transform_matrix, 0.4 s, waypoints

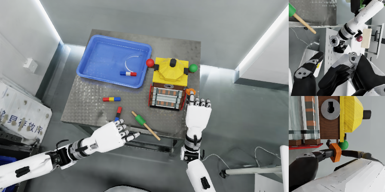R 548 -152 153, 96 28 -5, 5 0 100, 13, tips -5 120 208, -5 151 202, -15 117 145, -33 120 143, -51 125 142. L 349 16 162, 11 -84 -53, 5 -53 84, 44, tips 86 93 178, 88 166 183, 74 120 126, 90 120 117, 107 125 111. Camera 220 -48 799, 40 9 -91, 21 -98 0
right matrix: -0.277 0.055 0.959 0.548 0.961 -0.005 0.278 -0.152 0.020 0.998 -0.051 0.153; gripper: 0.013; thumb: -0.005 0.120 0.208; index: -0.005 0.151 0.202; middle: -0.015 0.117 0.145; ring: -0.033 0.120 0.143; little: -0.051 0.125 0.142
left matrix: 0.992 0.046 0.114 0.349 0.122 -0.533 -0.837 0.016 0.022 0.845 -0.535 0.162; gripper: 0.044; thumb: 0.086 0.093 0.178; index: 0.088 0.166 0.183; middle: 0.074 0.120 0.126; ring: 0.090 0.120 0.117; little: 0.107 0.125 0.111

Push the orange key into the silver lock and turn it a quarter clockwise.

right matrix: -0.277 0.056 0.959 0.548 0.961 -0.004 0.278 -0.148 0.019 0.998 -0.052 0.153; gripper: 0.010; thumb: -0.005 0.121 0.208; index: -0.005 0.150 0.202
left matrix: 0.992 0.046 0.114 0.349 0.121 -0.533 -0.837 0.015 0.022 0.845 -0.535 0.162; gripper: 0.047; thumb: 0.086 0.094 0.178; index: 0.088 0.165 0.183
